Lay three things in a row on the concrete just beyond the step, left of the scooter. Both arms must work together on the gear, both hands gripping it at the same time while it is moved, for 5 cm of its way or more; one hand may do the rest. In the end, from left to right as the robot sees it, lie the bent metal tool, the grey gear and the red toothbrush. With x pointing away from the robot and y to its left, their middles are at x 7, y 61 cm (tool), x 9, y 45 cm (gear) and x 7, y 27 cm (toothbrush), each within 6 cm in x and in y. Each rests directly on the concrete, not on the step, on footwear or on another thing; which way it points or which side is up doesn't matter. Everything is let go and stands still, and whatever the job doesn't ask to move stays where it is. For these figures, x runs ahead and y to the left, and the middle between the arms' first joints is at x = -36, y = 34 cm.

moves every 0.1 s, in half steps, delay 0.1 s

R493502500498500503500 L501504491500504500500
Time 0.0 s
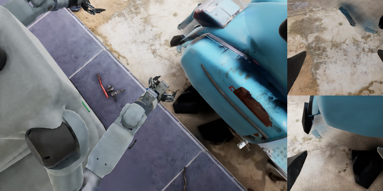C579 R529761316556559558573499431102e439702197 L448758424575556534541501409102e326699335

R487504498497502508500 L500508483499508502500
R476504500495502514500 L498520462495518504500
R466506500493504517500e503502502 L498526447495526504500
R458506500490504520500e507504505 L498532437494530505500
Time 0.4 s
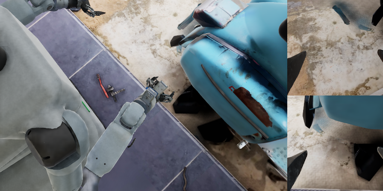C579 R525763315552566554571503430102e440702198 L449760417578558525530500405102e324697338

R450506501489502522500 L497536432494532505500
R451504500489504522500 L497536429495534507500
R450506501488504523500e623478465 L495540428494534508500
R453508501486500520500e628476476 L497538429494534505500
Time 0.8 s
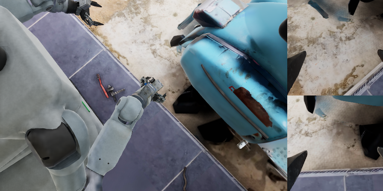C579 R514766314540579546567509426102e448702197 L449766403579562504507497400102e322694345

R452506505488502521500 L500534431494534505500
R449506503488502523500 L499534433494534505500
R452506502489502522500e568494512 L500532431494534505500
R456508500489502522500 L500536431494534505500
